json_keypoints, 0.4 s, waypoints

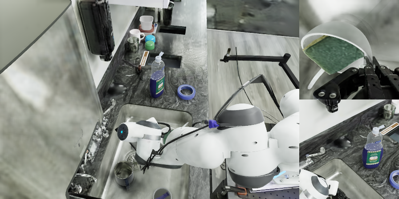R 532 -117 53, -40 -54 -75, 92 -29 -28, 5. Camera 474 472 992, 13 -65 -74, -98 -19 0
{"arm": {"points": [579.6, -52.3, 142.8, 520.6, -113.1, 56.9, 543.9, -120.5, 49.9]}}

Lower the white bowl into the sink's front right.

{"arm": {"points": [589.8, -56.6, 135.9, 533.0, -119.5, 50.4, 551.3, -125.6, 45.1]}}
